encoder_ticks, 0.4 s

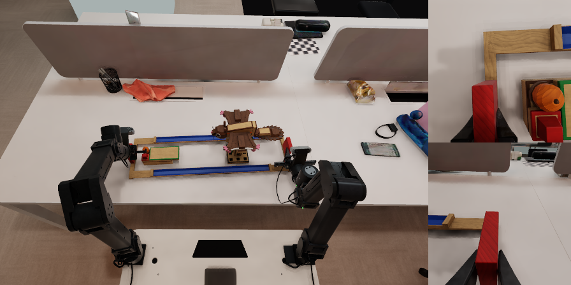R joints -4 111 20 82 -8 -1, 408 -309 62, 98 6 -18, 6 -100 0, 16. L joints 15 94 60 -28 4 9, 380 379 64, 46 3 -89, 6 -100 0, 16. Camera -93 41 915, 53 -2 -85, 0 -100 2
1997,3309,2273,2984,1962,2035,16,2221,3115,2735,1729,2098,2151,16

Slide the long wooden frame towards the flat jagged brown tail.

1996,3094,2298,2750,1957,2036,0,2221,3074,2834,1592,2099,2152,0
